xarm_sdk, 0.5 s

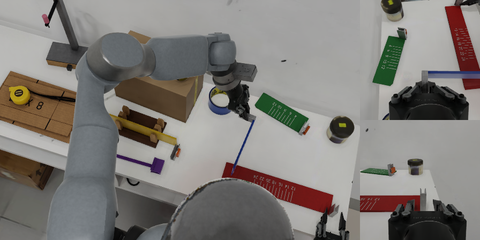R 381 -298 29, 95 2 -30, 2 -100 0, 41. L 562 30 97, -3 -43 -90, -100 7 0, 13. Camera -80 18 1300, 42 15 -90, 34 -94 0
right.set_servo_cartesian([380.8, -298.0, 28.7, -179.5, -72.5, 0.7])
right.set_gripper_position(345)
left.set_servo_cartesian([562.2, 29.7, 97.2, 179.9, -25.5, -94.2])
left.set_gripper_position(110)

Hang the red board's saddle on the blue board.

right.set_servo_cartesian([390.9, -295.6, 24.7, -179.6, -72.4, 0.9])
right.set_gripper_position(335)
left.set_servo_cartesian([561.9, 29.5, 97.2, 179.8, -25.4, -94.2])
left.set_gripper_position(0)
